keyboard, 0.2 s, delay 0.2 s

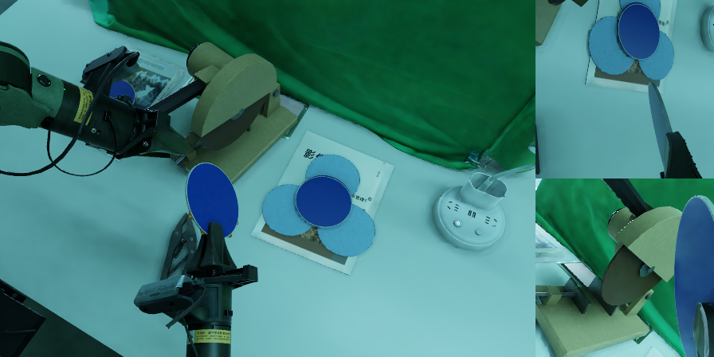R -77 590 227, -3 -3 100, 82 -58 0, 3. L -132 501 319, 60 78 16, 80 -57 -19, 26. Camera 829, 1 88 47, 100 -1 0

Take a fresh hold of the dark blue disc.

R> x3 L> d11 f16 x1
